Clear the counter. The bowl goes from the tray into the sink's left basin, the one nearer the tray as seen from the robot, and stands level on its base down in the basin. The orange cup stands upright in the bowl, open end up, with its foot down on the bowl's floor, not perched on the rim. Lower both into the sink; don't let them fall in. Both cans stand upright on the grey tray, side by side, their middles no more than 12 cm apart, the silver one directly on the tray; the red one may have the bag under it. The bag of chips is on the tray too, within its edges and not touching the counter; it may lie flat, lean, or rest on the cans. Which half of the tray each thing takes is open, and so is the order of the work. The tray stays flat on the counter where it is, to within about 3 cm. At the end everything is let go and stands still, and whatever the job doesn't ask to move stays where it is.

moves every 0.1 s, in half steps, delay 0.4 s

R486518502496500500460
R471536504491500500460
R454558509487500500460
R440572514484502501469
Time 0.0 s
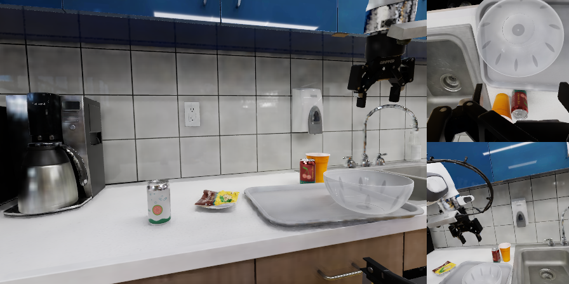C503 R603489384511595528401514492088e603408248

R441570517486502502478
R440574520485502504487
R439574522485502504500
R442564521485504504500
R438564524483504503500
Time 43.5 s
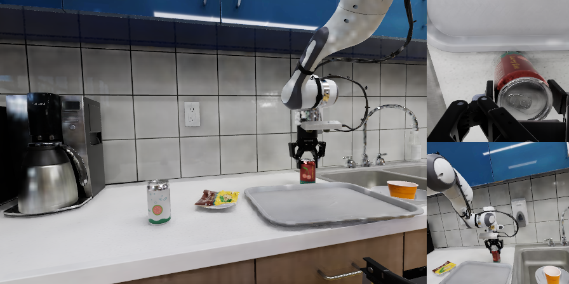C503 R589541453500600500400500491062e595418348

hold
hold
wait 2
R500476500
R500452500
R506430474
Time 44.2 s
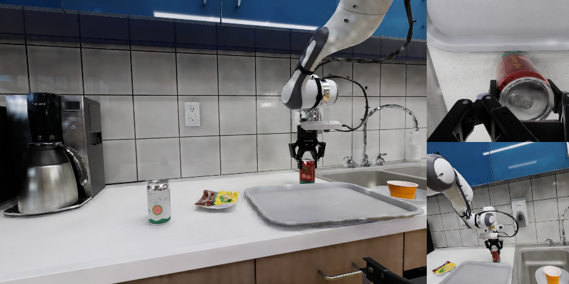C503 R589541453500600500400500491058e595418348

R510412445
R515424410
R519440383
R522462378
R522478373
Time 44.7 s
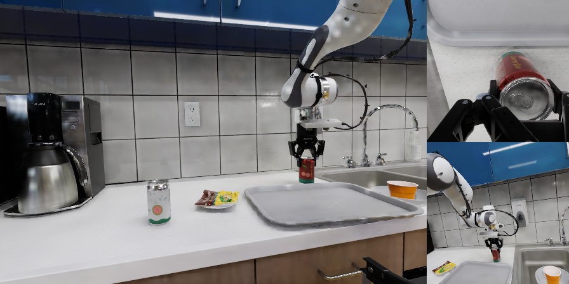C503 R589538454500600501401500490058e596417347

R522486376
R522488387
R521494393
R519498403
R517500415
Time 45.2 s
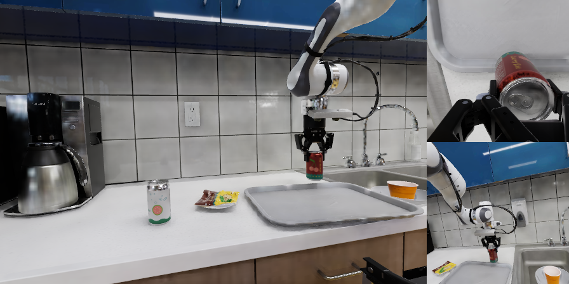C503 R591532440501600499401501490058e596409336

R513496433
R511498448
R510502460
R509504467
R510502474
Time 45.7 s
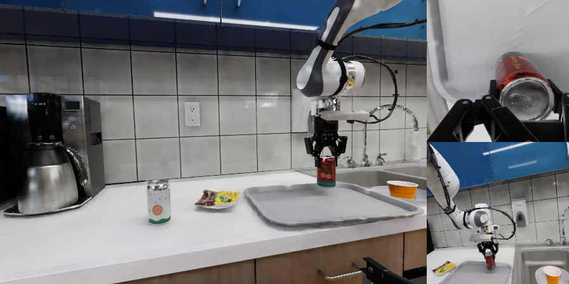C503 R593535425501600498401501489058e597404328

R509500480
R508500484
R506500487
R508504488
R507506490
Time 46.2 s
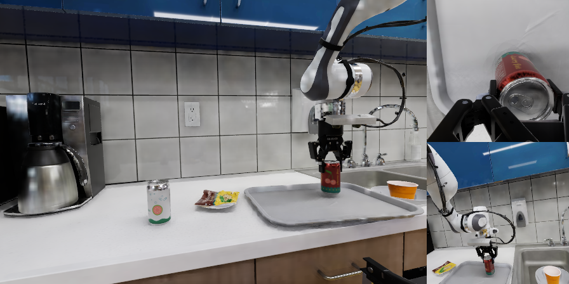C503 R594538421501600498401501489058e597403326

R506504492
R506500492
R507496494
R506496492
R506496492
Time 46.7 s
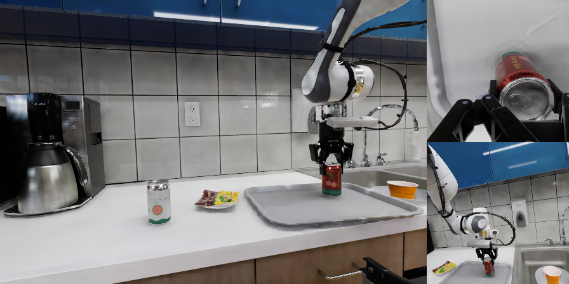C503 R594540420501600499401501489058e597403326

R506496492
R506496492
R506496492
R506496492
R504496491
R502496492
R499496493
R498496495
R497496496
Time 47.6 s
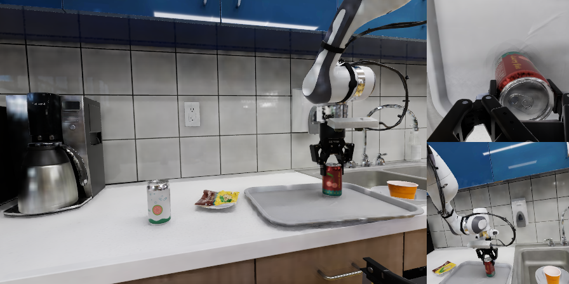C503 R595540420501600500401501490058e597403326

R496496498
R495496497
R495496497
R495496497
R495496497
R494496499
R496496500
R496496500
R496496500
R496496500500500500529
R496496500500500500529
R496496500500500500529
R496498500500500500522
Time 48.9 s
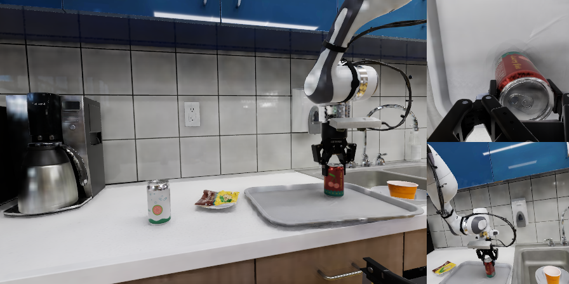C503 R595540419501600500400501490058e598402325

R496500500498500499513
R496500500
R496500500
R496500500
R496500498
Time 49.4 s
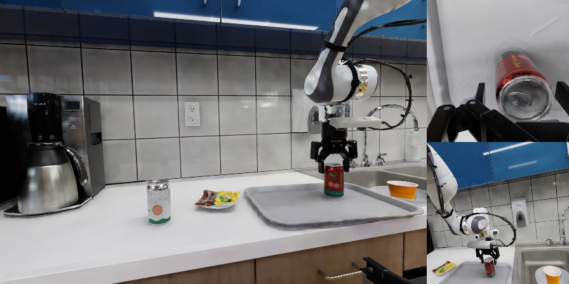C503 R595540419501600500400501490085e598402325

R496500498
R496500498
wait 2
R498474499
R498446499
R467426491
R433412482
R410428476
R399450471
R406472470
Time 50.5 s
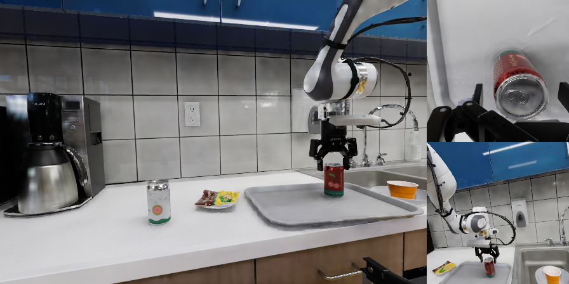C503 R595537419501600500401501490088e597402323

R414488467
R418494468
R420494469
R416494467
R413494468
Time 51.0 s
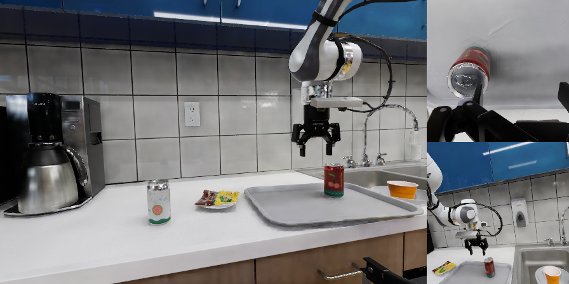C503 R578525415500600500401500489088e595398314

R415494469
R415496469
R414496471
R417498475
R414498476
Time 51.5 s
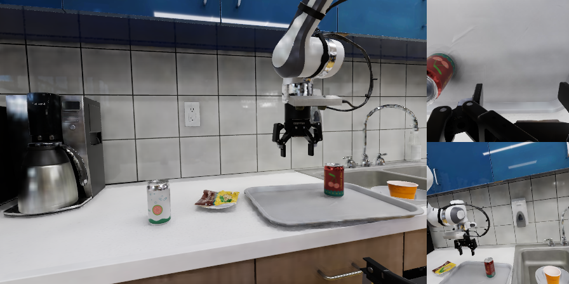C503 R561525410500600500401500489088e592398312

R413498479
R413498484
R410502485
R407506486
R408508488
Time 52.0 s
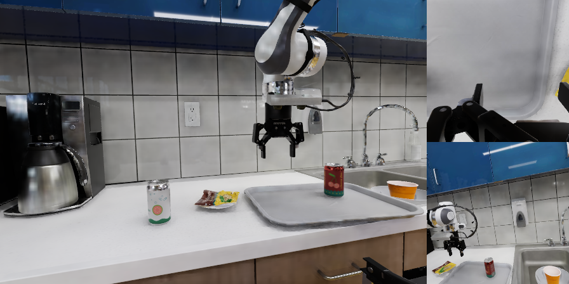C503 R544524404500600500401500489088e589398311

R408510490
R407510492
R407510492
R405510491
R405510491
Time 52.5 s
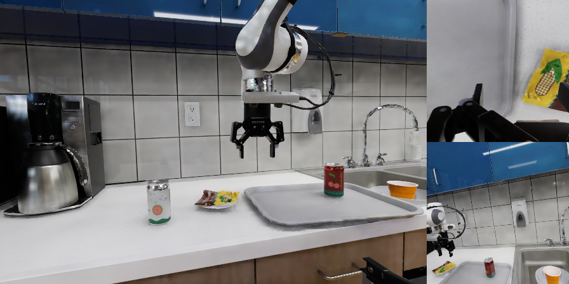C503 R527523398499600500401499489088e586399312

R405512491
R405512491
R402512492
R404512493
R402514492
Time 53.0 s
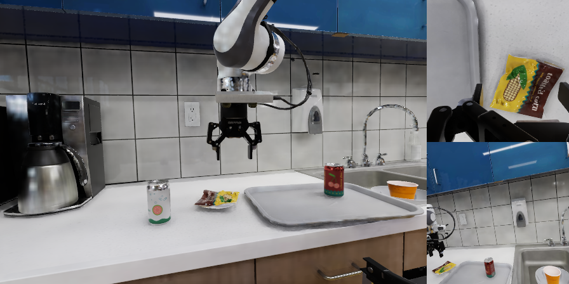C503 R510523393499600500401499489088e582401315

R400514491
R402514492
R400514491
R400516493
R404516493
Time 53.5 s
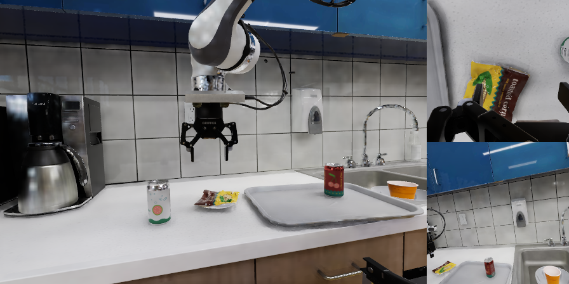C503 R493523388499600500401499489088e576404320

R429516500
R439518503
R446516506
R449516505
R452516504
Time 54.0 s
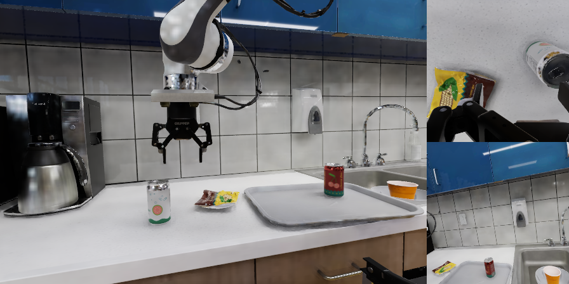C503 R476523383499600500401499489088e569408324

R458516505
R469516505
R474516508
R476516509
R477514507
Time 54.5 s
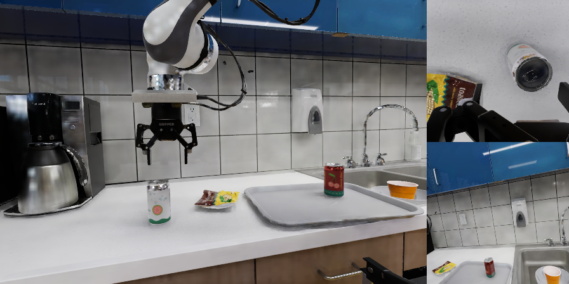C503 R468524382499600499401499489088e565411326

R475514506
R475516506
R481516507
R487516509
R491516509
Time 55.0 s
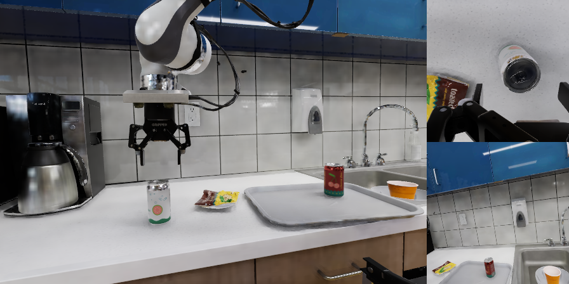C503 R464524381499600499401499489088e562413327

R493516510
R495516511
R495516511
R495516511
R495516511
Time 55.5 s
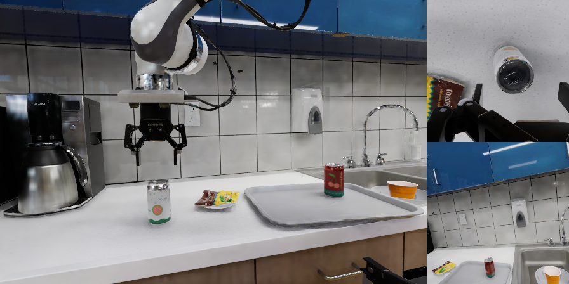C503 R462524381499600499401499489088e561414328

R495516511
R494514508
R493510506
R496504503
hold
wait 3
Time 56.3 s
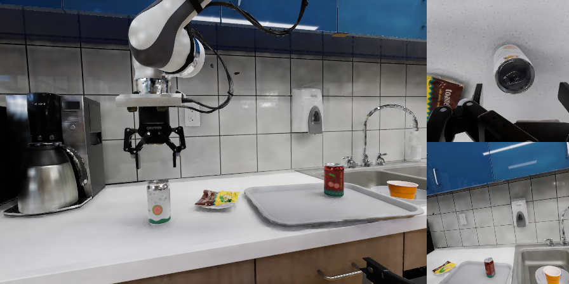C503 R461526382501600499401501490088e560416329

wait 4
R502522501
R503542499
R501546498
R499554497
R496552500
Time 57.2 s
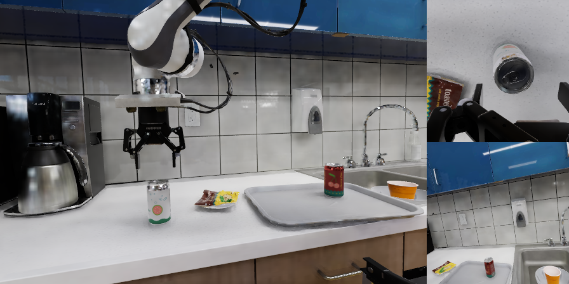C503 R461526382501600499401501490088e559416329

R493548501502500505500
R493542501503500508500
R494536499503500508500
R496530498502500505500
R496528498
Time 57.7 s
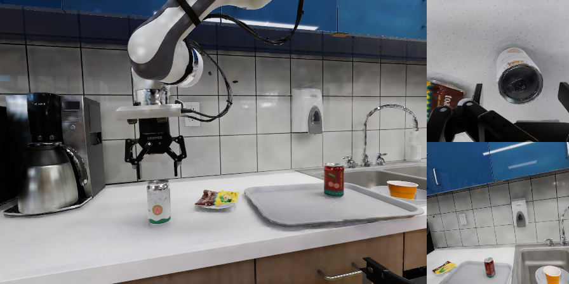C503 R462533382504600498401503490088e557418331

R495526497
R494528499502500505500
R494524499501500507500
R494520499501500507500
R496514500502500505500
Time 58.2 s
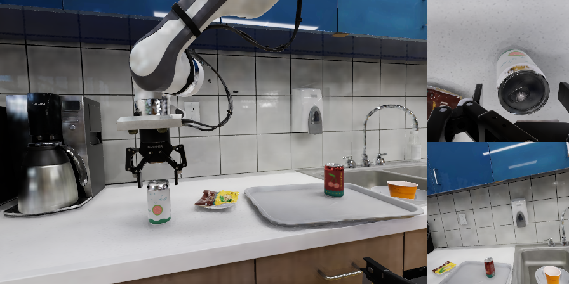C503 R462538382503600498401503490088e556420332

R496510500502500505500
R496508500502500505500
R496508500502500505500
R496508500502500505500
R496508500502500505500
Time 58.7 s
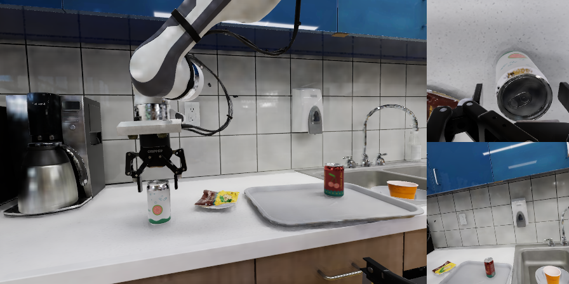C503 R462540382503600498401503490088e555421333

R496508498
R499506497
hold
hold
hold
hold
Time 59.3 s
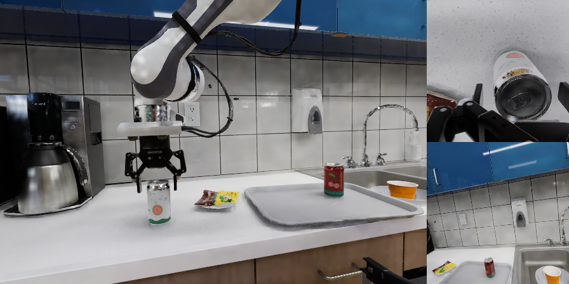C503 R461541382502600499400501490088e555421333

R502496501
R502496501
R502496501
R502496501
R502496501
R502496501500500500460
R502496501500500500460
R502498501500500500460
R502498501500500500460
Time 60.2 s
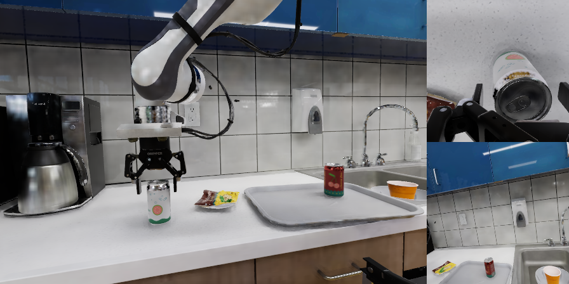C503 R461541381501600499400501490088e555421333

R503500499500500500460
R501502498500500500460
R501500498500500500460
R501500498500500500460
hold
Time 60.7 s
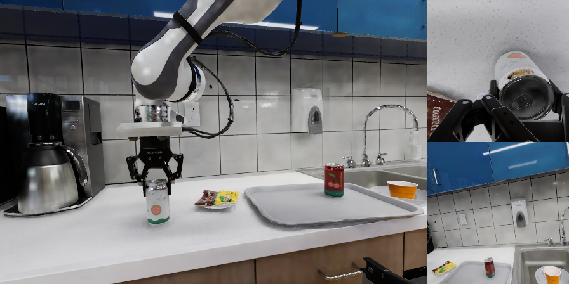C503 R461541382501600499400501490058e556421333

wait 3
R504474497
R507450499
R539426503
R573410503
R599420500
R613436495494498499490
R607454488494498499490
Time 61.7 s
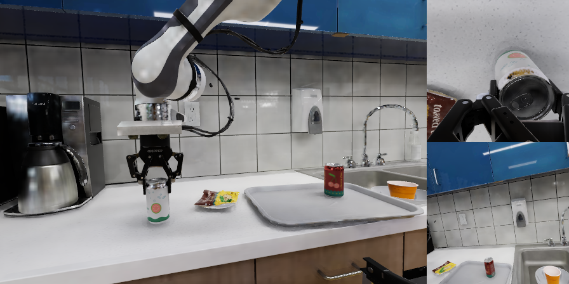C503 R461539383500600500400500490058e557420332

R604468485494496499490
R597476486493496501490
R587480488494496504490
R587482492496496505490
R588484495497496505490
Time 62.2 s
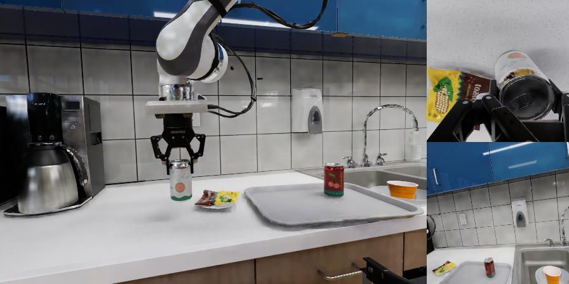C503 R478528386502600502400502492058e567410326

R585486498497496505490
R587486498497496505490
R588488501499496506490
R583488501499498506490
R583488501499498506490
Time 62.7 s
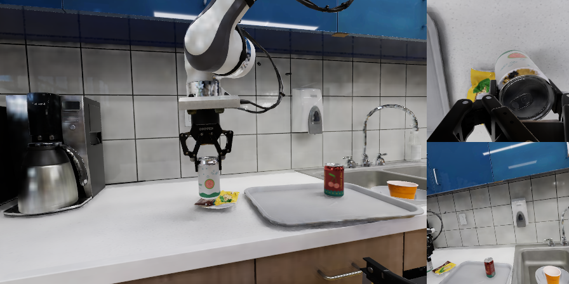C503 R496527387503600500400503492058e575404320

R584488504499496506490
R580488504499496506490
R582490505499496506490
R583490508499496506490
R578490508499496506490
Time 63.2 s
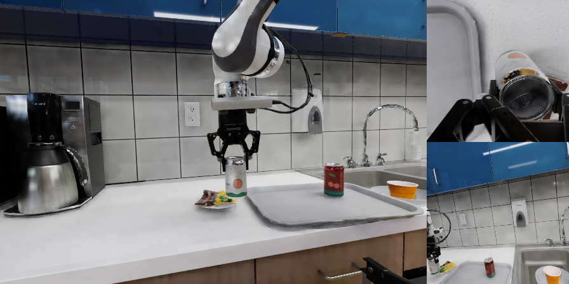C503 R514528388503600500400503492058e582400314

R580490509501496507490
R580490509501498507490
R577488509501498507490
R579488510501496507490
R581488511501496507490
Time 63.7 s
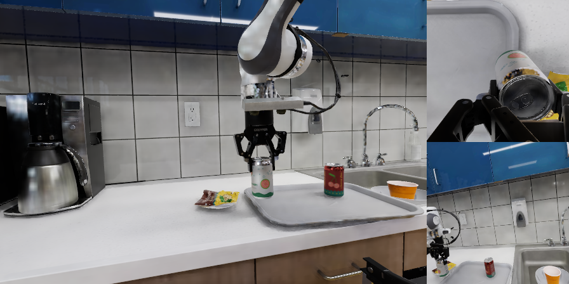C503 R531529389503600499400503492058e587398308

R576490511502496505490
R577490514502496505490
R579490515502496505490
R576490516502496505490
R580490517502496505490
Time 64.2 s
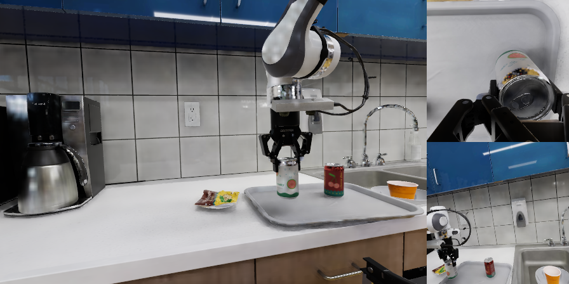C503 R549530391503600499400503492058e591396304

R582490518502496505490
R579492519502496505490
R581494520502496505490
R583496521503496504490
R580496522505496504490
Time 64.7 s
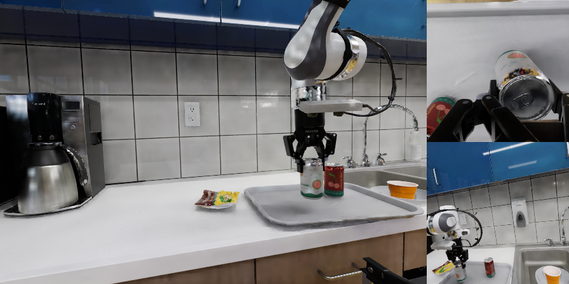C503 R566531392503600498400503492058e594396301

R580500522505496504490
R576502522504494502490
R569502521504494502490
R550500521504494502490
R539506520502494501490
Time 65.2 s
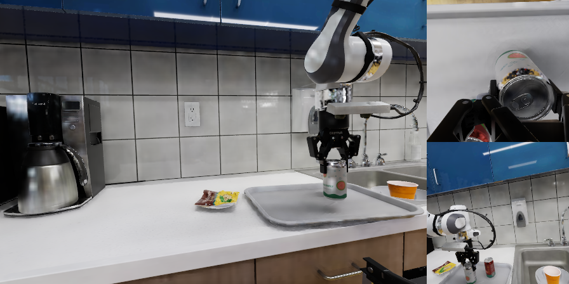C503 R582533393501600498400501493058e597396301

R532512521
R528516524
R524516524
R518516524
R511516523
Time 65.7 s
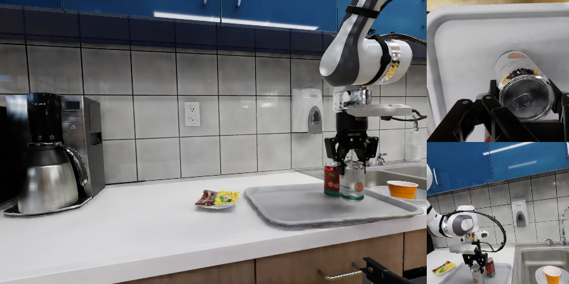C503 R593534394500600498400500492058e599396302

R510514522
R508514521
R508516521
R506510520
R506506520
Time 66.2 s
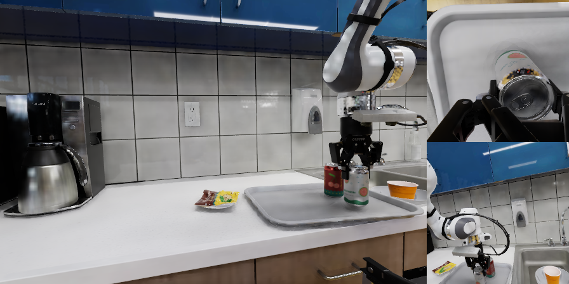C503 R596538394500600498400500492058e599396305

R505500522
R506498520
R506498520
R506498520
R506498520
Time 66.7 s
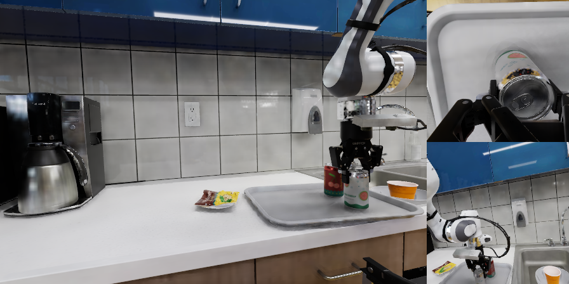C503 R596540394501600498400500492058e599397307

R506498520
R504498520
R503498517
R500500513
R498500508
R497500505
R496498503
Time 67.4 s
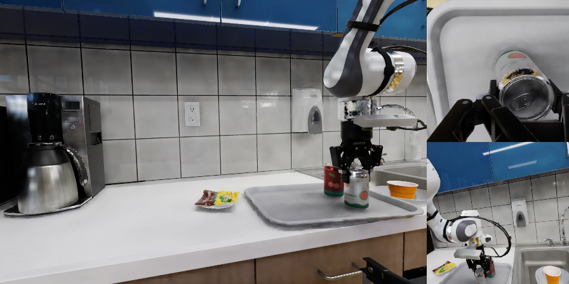C503 R597540395501600499400501490058e599397308

R496498503
hold
hold
hold
hold
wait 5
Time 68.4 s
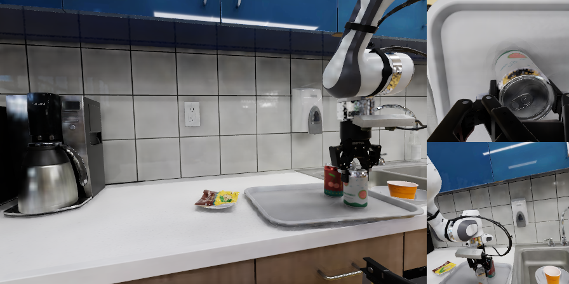C503 R597540396501600499401501490058e599397309

R496500498500500500529
R496500498500500500529
R498500499500500500529
R497500496500500500522
R498502495500500500513
R499504493500500500505
R499504493
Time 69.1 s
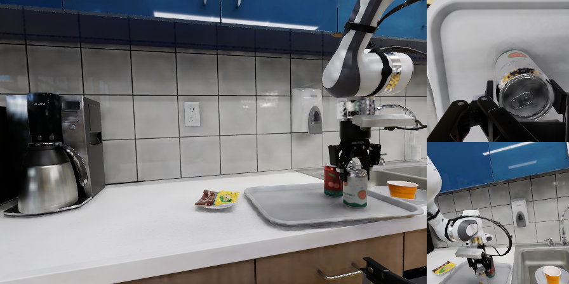C503 R597540397501600499400500490070e599397309

R499504493
R499504493
R499504493
R499504493
R499504493
R498502495
R498476495
R497448496
R473420496503498495460
R450396494502494490460
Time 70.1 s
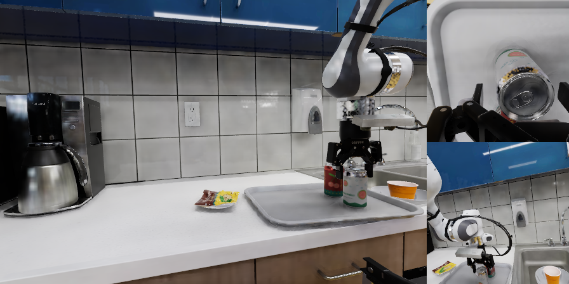C503 R597540397501600499400500490087e599397308

R425408491503492484461
R412428490506492478471
R417454490504492478480
R418476491505492476489
R421488494505492476500
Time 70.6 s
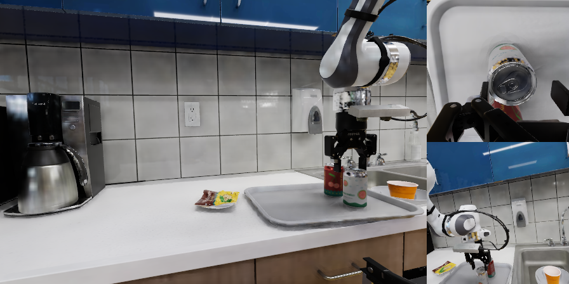C503 R593532398501600501401501488070e598396303

R426492499505494476500
R422496501505494476500
R419500504506494474500
R421504508506494474500
R419506509506494474500
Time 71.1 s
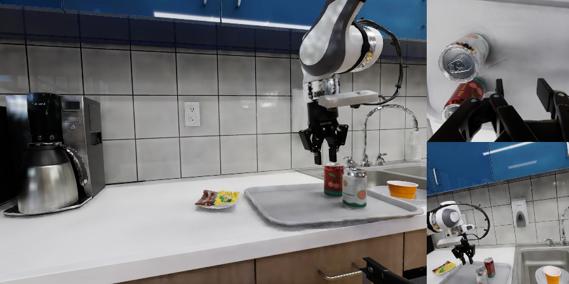C503 R575525396512599507403513481045e595395296

R415508511506494474500
R419508513505494476500
R414508515507494475500
R413508517507494475500
R415508516507494475500
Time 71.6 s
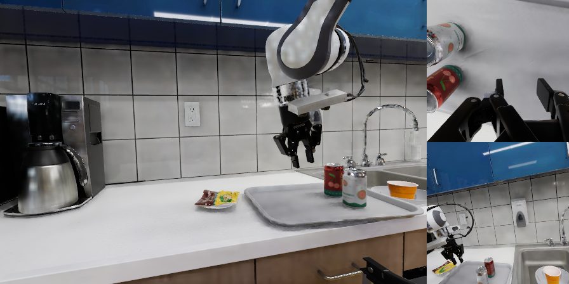C503 R559526394523597512406525475045e591396300

R413508517509494476500
R410508518509494476500
R412508519509494476500
R409508520512494475500
R406508522512492475500
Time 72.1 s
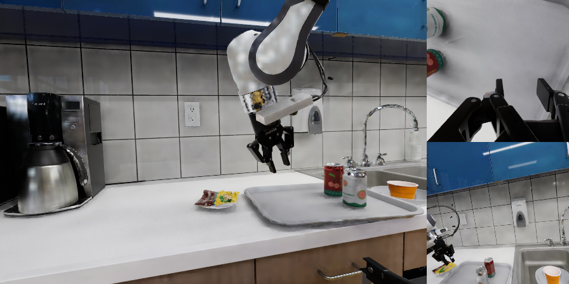C503 R542528393534593517412537470045e585398309

R410508522511494476500
R406510522511494476500
R405510524514494475500
R408510523513494477500
R404512521513494477500
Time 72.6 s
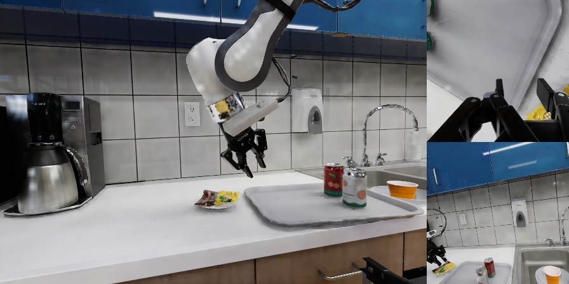C503 R526530393543587523420549466045e577403319

R401512522514494475500
R405510524515494476500
R403514523515494476500
R403518523515494478500
R409520524515496478500
